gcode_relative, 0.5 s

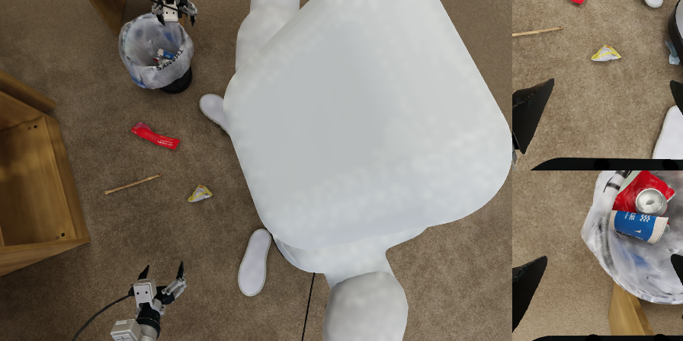R 136 -698 337, 9 -4 -99, 94 -32 10, 98. L 403 59 391, -21 -61 -77, -96 27 4, 95. Camera 123 37 1180, -7 -17 -98, -93 36 0

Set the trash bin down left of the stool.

T1 G91 G1 X-1.2 Y0.1 Z6.0 A-0.1 B0.1 C-0.2 S98.2
T2 G91 G1 X0.0 Y0.0 Z0.0 A0.0 B0.0 C0.0 S98.2
